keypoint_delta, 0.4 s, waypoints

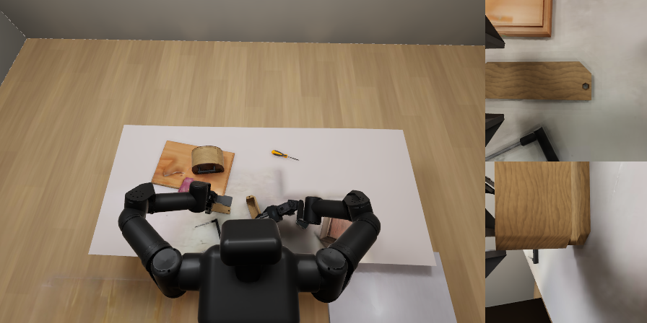R 55 1271 226, -82 50 -26, 30 -1 -95, 14. L -197 1320 322, 0 100 0, -18 0 -98, 68. Camera 1375, -2 92 40, 100 2 0

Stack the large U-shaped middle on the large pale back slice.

R499502502503499487495499514 L500500500500500496501500505
